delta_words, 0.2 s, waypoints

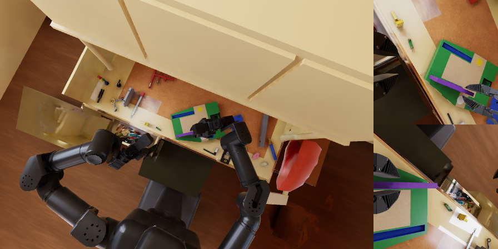R 42 1006 74, -55 82 -14, -24 1 97, 21. L -173 951 16, 37 89 28, 59 0 -81, 30. Camera 1126, 0 99 12, 100 0 0

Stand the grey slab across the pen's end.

R right 2 up 7 away 2 tipaway 0 open 1 L left 14 up 2 away 7 ccw 2 close 1
